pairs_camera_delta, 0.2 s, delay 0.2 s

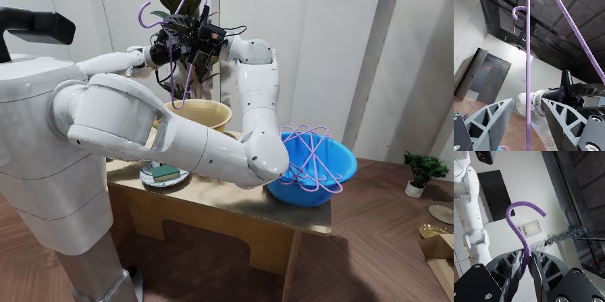R -158 -337 671, -94 -32 -8, 33 -92 -19, 13. L -106 -348 803, 86 -9 -51, -51 5 -86, 36. Camera 637, 0 -86 -51

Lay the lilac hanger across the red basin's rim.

R: position x=+0 y=+0 z=+0 rotation rx=+0.0 ry=+0.0 rz=+0.1 grip=-13 | L: position x=+9 y=-1 z=-6 rotation rx=+0.0 ry=+0.2 rz=-0.1 grip=-1
